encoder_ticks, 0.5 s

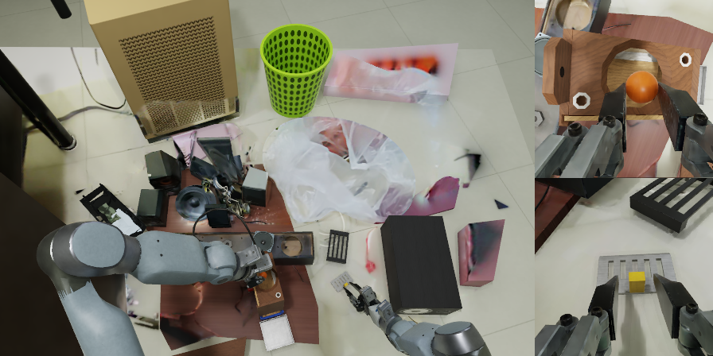R joints -20 43 -95 58 81 42 -5, 429 -297 19, 66 48 -57, 59 -81 0, 31. L joints -60 -68 121 -117 -108 15 -2, 384 27 329, 14 -34 -93, -93 -38 0, 24. Camera 74 -16 1528, 48 3 -88, 2 -100 -2
1824,2534,967,2705,2968,2530,1987,31,1363,1273,3425,717,819,2222,2024,24

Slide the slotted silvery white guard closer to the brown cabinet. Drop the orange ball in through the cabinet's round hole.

1798,2549,980,2668,2980,2553,1971,32,1383,1264,3426,726,822,2211,2014,13
